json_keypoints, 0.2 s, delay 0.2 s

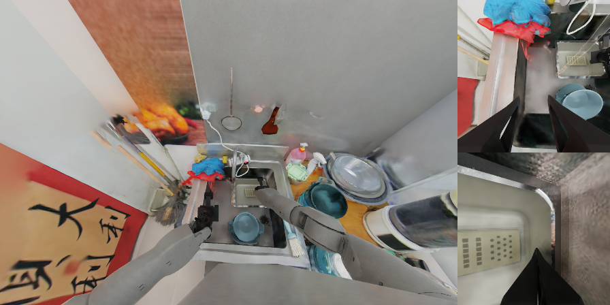R 574 -238 65, 39 -39 -84, -1 -91 42, 0. L 359 158 345, 57 0 -82, -1 -100 -1, 49. Base. Camera 161 57 1092, 62 0 -79, 1 -100 0
{"right": {"points": [527.3, -191.8, 165.2, 574.1, -229.2, 60.7, 574.0, -247.4, 69.0]}, "left": {"points": [290.7, 158.2, 443.8, 358.3, 123.9, 344.7, 359.0, 192.4, 345.1]}, "base": [0.0, 0.0, 0.000]}

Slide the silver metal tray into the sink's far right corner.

{"right": {"points": [528.9, -193.6, 166.6, 576.1, -231.7, 62.5, 576.0, -249.8, 71.0]}, "left": {"points": [290.7, 158.2, 443.8, 358.4, 123.3, 344.7, 359.1, 193.1, 345.1]}}
